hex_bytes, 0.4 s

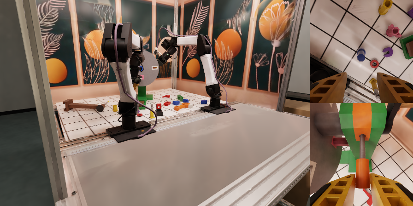R 9 72 1351, -71 71 0, 0 0 100, 20. L -136 177 888, -24 97 10, 39 0 92, 42. Camera 328, 0 26 96, 100 0 0

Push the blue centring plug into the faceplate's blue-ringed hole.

8657FD8577F68177F4CDE8008008008008008008B6
